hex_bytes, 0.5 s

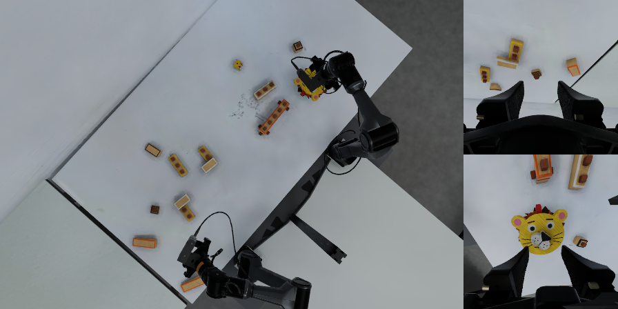R 327 1215 346, -3 99 12, -65 -11 75, 61. L -156 1173 -285, -48 83 28, -50 0 -86, 50. Camera 1340, 0 100 4, 100 0 0

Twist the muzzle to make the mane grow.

7E18545BE5CE777B937E08008008008008008007F9
